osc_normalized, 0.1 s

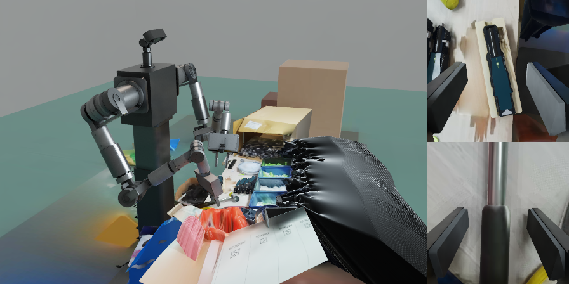R 407 -171 15, 21 23 -95, 76 -65 1, 43. L 364 35 106, 7 -48 -88, -99 -14 0, 42. Camera 942 -1679 889, -32 88 -34, 94 34 0

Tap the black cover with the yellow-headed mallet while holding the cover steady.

[-0.002, -0.004, 0.019, -0.001, 0.006, -0.001, -0.06, 0.000, 0.000, 0.000, 0.000, 0.000, 0.000, -0.06]
